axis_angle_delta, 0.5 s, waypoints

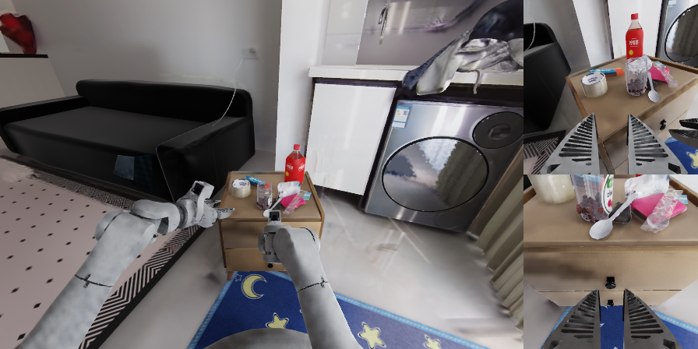R 620 -10 244, 68 0 -73, 0 -100 0, 40. L 654 170 384, 78 -35 -51, -49 -86 -16, 54. Base. Camera 36 24 879, 87 1 -50, 1 -100 0

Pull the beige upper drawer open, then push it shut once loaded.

right position: 0.6 0.6 -0.3; rotation: -0.09 1.00 -0.03 0.9; gripper: 4.2
left position: 0.8 -0.2 -0.1; rotation: 0.16 0.05 -0.99 0.7; gripper: 5.4
